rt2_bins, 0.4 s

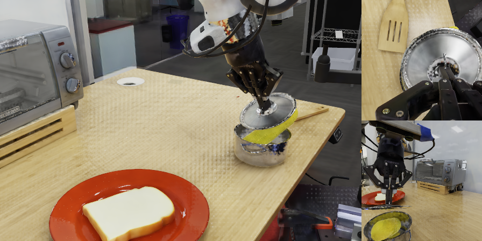R 240 -254 121, -39 -20 -90, -72 68 16, 3. Camera 333 526 420, 10 -91 -40, -99 -11 0

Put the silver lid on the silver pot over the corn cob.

0 128 128 127 128 128 128 255
